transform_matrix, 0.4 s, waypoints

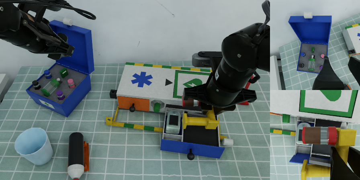R 331 -134 120, 20 3 -98, -5 -100 -4, 20. L 430 216 239, 61 -13 -78, -38 -91 -15, 41. Camera 10 22 557, 66 3 -75, 0 -100 -4
right matrix: 0.979 -0.053 0.199 0.331 -0.059 -0.998 0.026 -0.134 0.197 -0.037 -0.980 0.120; gripper: 0.020
left matrix: 0.694 -0.384 0.609 0.430 -0.389 -0.912 -0.132 0.216 0.606 -0.145 -0.782 0.239; gripper: 0.041

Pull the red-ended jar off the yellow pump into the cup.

right matrix: 0.952 0.168 0.257 0.336 0.124 -0.976 0.179 -0.092 0.281 -0.138 -0.950 0.156; gripper: 0.000
left matrix: 0.592 -0.394 0.704 0.368 -0.505 -0.861 -0.057 0.192 0.628 -0.322 -0.708 0.231; gripper: 0.042
